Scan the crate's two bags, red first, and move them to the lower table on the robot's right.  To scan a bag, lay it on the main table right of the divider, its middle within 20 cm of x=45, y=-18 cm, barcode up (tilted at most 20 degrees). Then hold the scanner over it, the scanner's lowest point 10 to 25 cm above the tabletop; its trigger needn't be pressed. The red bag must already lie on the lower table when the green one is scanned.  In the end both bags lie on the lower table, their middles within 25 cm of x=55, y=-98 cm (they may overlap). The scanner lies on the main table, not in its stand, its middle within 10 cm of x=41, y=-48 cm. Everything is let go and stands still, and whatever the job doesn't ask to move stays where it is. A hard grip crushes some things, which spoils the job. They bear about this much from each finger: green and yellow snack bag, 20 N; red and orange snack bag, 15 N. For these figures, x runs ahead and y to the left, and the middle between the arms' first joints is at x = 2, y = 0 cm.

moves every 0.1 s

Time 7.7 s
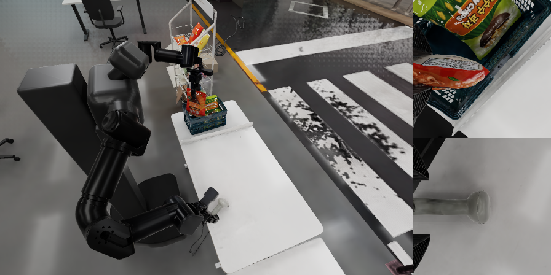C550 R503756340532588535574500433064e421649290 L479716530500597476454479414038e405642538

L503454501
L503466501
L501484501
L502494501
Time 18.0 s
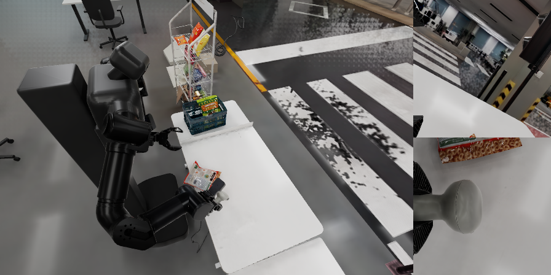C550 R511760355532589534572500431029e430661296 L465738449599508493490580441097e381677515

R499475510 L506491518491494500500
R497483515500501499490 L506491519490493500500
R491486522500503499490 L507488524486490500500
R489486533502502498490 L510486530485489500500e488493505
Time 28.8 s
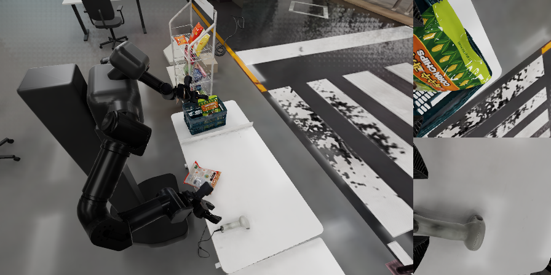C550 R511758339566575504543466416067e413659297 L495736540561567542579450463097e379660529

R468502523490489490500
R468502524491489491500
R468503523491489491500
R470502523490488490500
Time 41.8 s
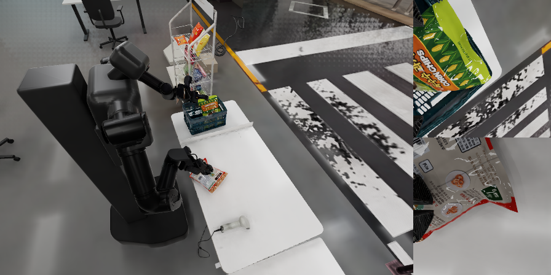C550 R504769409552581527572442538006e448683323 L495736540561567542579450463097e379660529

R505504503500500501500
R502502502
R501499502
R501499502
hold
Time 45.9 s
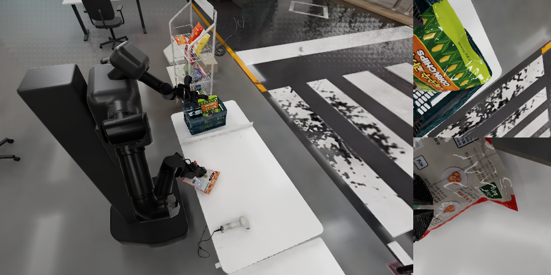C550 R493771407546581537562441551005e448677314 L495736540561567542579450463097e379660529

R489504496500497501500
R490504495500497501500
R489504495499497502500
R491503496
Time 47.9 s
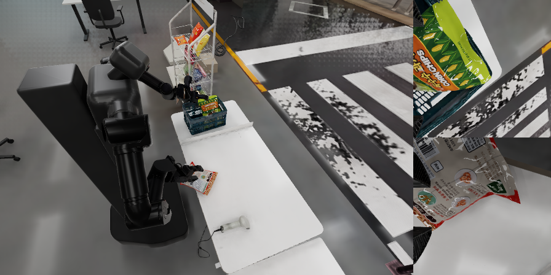C550 R486763399555572542555431546054e442672306 L495736540561567542579450463097e379660529

R480502468509507486520
R480504467509508485508
R480504468508508485500
R481506470508508486500
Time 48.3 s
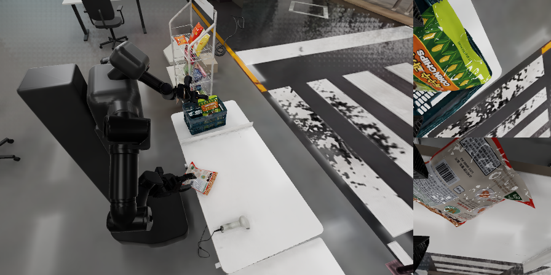C550 R478763387574551544542414530068e429671304 L495736540561567542579450463097e379660529

R483508472508507486500
R487515478508507485500
R491520483508508485500
R496515490504505491500
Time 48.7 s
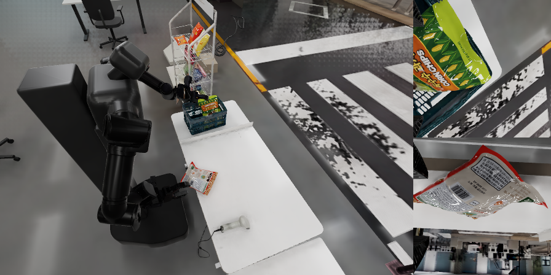C550 R473769379586530541526405515068e417677312 L495736540561567542579450463097e379660529

R499515494503503493500
R502513499505503492500
R502515500504504493500
R503511499503503493500
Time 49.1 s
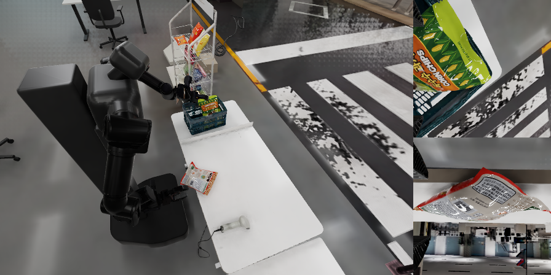C550 R471774378590519538517402509068e414683321 L495736540561567542579450463097e379660529

R503509499502502495500
R504507499502502496500
R504505501502502495500
R503506502502502496500
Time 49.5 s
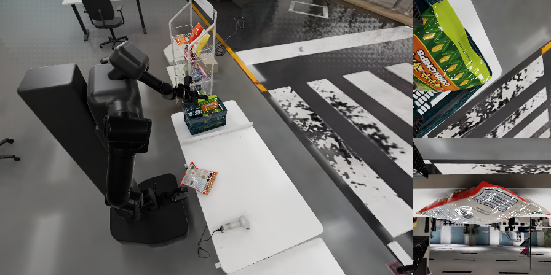C550 R471777377592514537512401506068e414686329 L495736540561567542579450463097e379660529

R503506501502502496500
R504505500502502496500
R504503501
R504500501
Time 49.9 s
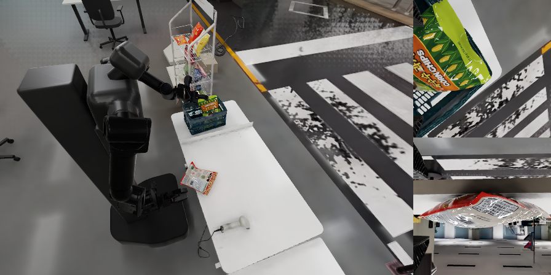C550 R471780377593510535509400504068e415689336 L495736540561567542579450463097e379660529

R504498501
R504497502
R504497502
R503498501
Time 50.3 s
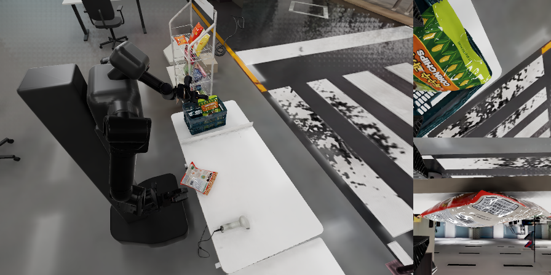C550 R471779378593509534509400503068e415689336 L495736540561567542579450463097e379660529

hold
hold
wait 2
R500500508
R500501515
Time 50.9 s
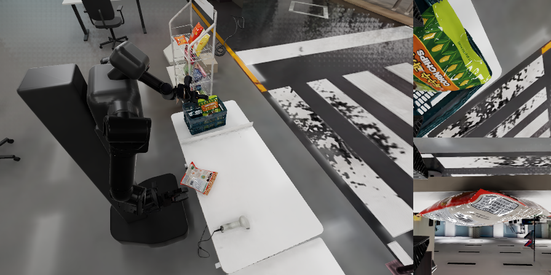C550 R472779379594508534508400503068e415690337 L495736540561567542579450463097e379660529

R499502526
R499502528
R500501524
R502501518
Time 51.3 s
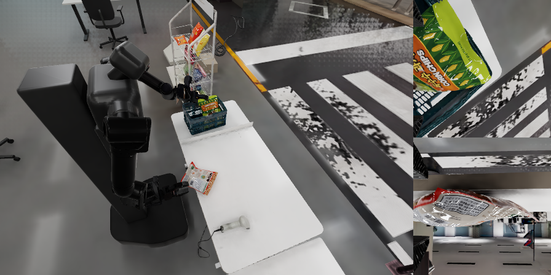C550 R472780388594508534508400503068e415691343 L495736540561567542579450463097e379660529

R503501516
R503501515
R502501512
R501501509
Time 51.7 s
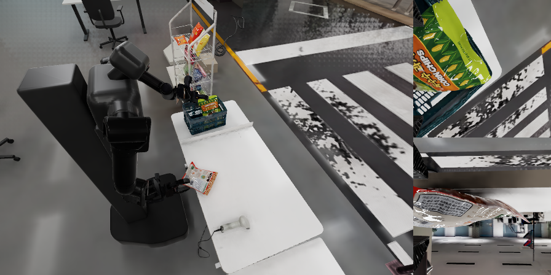C550 R474780393594508534508400503068e415692346 L495736540561567542579450463097e379660529

R500501506
R501501506500499500495
R503501506500499500495
R504501507500500500493
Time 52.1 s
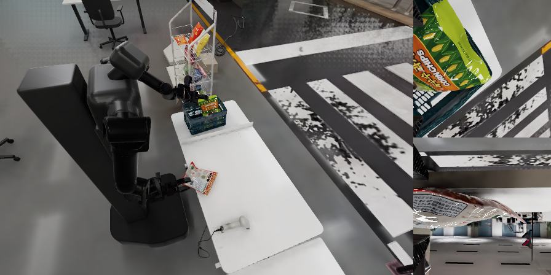C550 R475780395593508535507400503064e416692347 L495736540561567542579450463097e379660529

R503501507
R501501505500500501491
R500501502500500501491
R499500501500500500491
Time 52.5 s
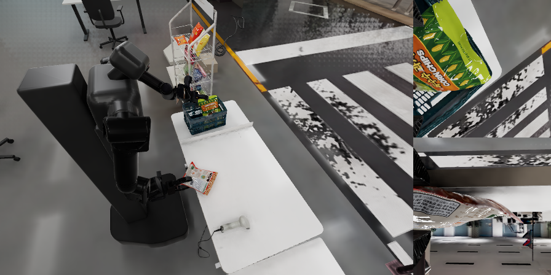C550 R476780397593508535508400503054e416693348 L495736540561567542579450463097e379660529

R498501499500500500491
R498500500500500500491
R499500501500500501491
R499500501500500501491
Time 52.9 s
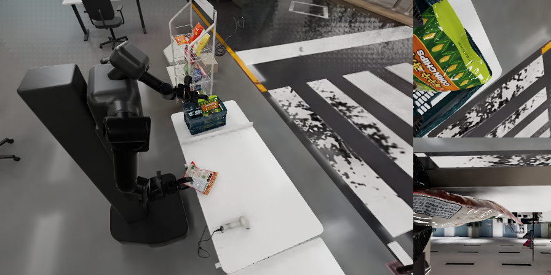C550 R476780397593509535508400503044e416693348 L495736540561567542579450463097e379660529

R498500499500499500491
R499501499500499500491
R500501499500500500491
R501500500500500500491
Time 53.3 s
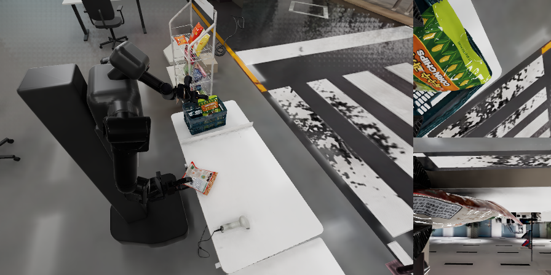C550 R475780397593508535508400503041e416693348 L495736540561567542579450463097e379660529

R501500500500500500495
R500500500500500500495
R500500500500500500495
R500500500500500500505
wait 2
R501492499
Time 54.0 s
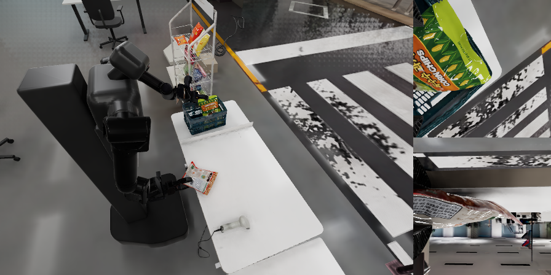C550 R476780397593509535508400503041e416692346 L495736540561567542579450463097e379660529

R502485498
R501472496
R501464496
R501459496
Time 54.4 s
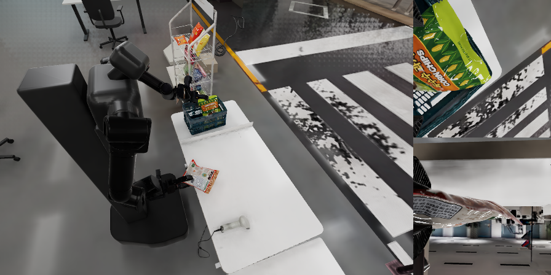C550 R477769394593509535508400504041e414688333 L495736540561567542579450463097e379660529

R501459497
R501459496
R501460496
R501468497
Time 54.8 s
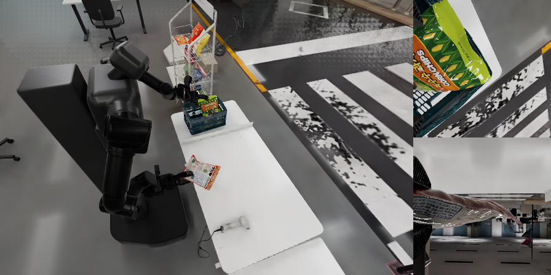C550 R478753392593509535508400504041e413682321 L495736540561567542579450463097e379660529

R500476499
R499488500
R499496500
hold
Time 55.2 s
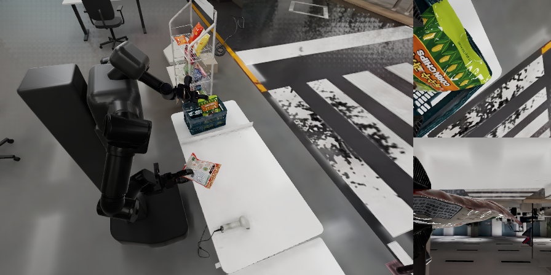C550 R478749392593509535508400503041e413680318 L495736540561567542579450463097e379660529

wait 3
R503498494500501501500
R507497488500503502500
R514495479500505503500
R518494473501506504500
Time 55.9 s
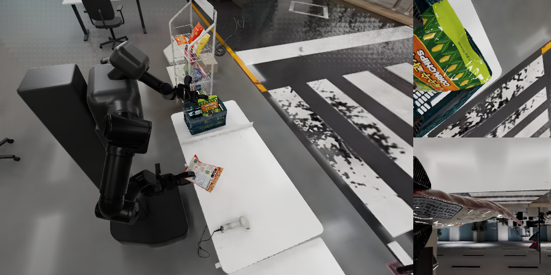C550 R482748386594512531512401502041e413677314 L495736540561567542579450463097e379660529

R520492470501507504500
R519492471501507504500
R519492471500507504500
R520492470500506504500
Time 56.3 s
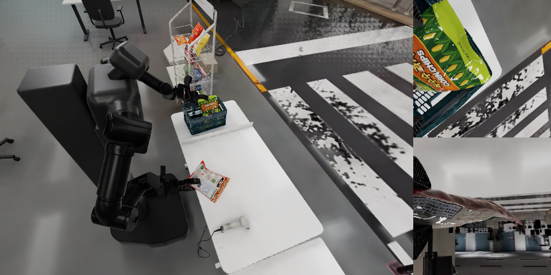C550 R489746374596519521519402500041e415672307 L495736540561567542579450463097e379660529

R520491471501506504500
R520492471501507504500
R520492471501507505500
R520492470500507505500
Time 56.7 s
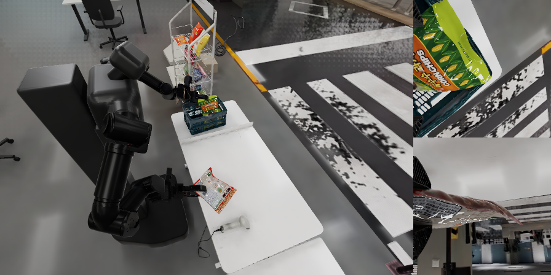C550 R497743362596526512527404497041e417666301 L495736540561567542579450463097e379660529

R520490470500506504500
R520491471501506504500
R520491471501507504500e501486490
R520491471501507503500e500487491
